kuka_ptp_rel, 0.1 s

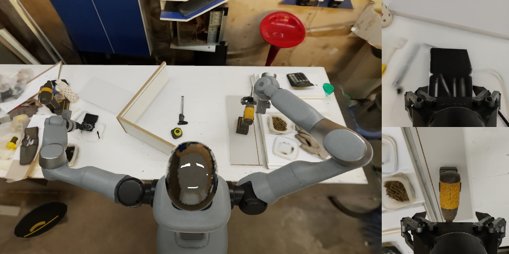R joints -87 -49 53 107 1 37 -50, 486 -315 296, 33 -7 -94, 21 98 0, 102. L joints 152 14 -77 -47 -78 23 41, 503 713 10, 47 -6 -88, -14 -99 0, 92. Camera -143 -5 1230, 47 2 -88, 2 -100 -1

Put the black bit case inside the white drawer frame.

R: GRIP(101.8)
L: PTP_REL {A1 -0.10, A2 0.14, A3 -0.10, A4 -0.03, A5 -0.04, A6 -0.02, A7 0.06}
L: GRIP(50.7)
